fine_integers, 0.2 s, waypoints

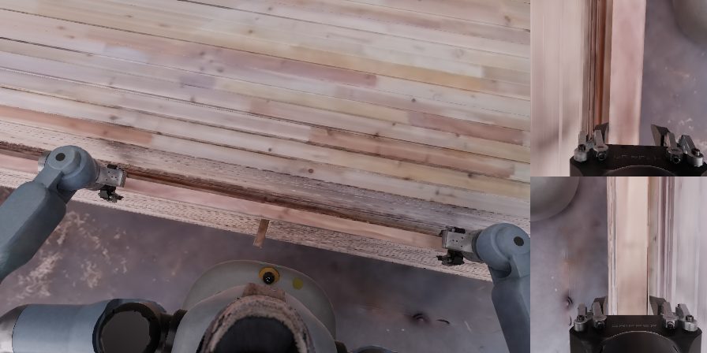R 308 -459 556, 8 0 -100, 100 1 8, 59. L 303 460 556, 9 0 -100, -100 -1 -9, 58. Camera 140 8 1628, 25 5 -97, 19 -98 0
30828,-45942,55560,21720,21841,884,5886,30318,46035,55569,-21869,21676,-991,5833

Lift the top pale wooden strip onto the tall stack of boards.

30813,-45943,55058,21740,21847,905,5778,30392,46027,55062,-21855,21682,-1000,5752
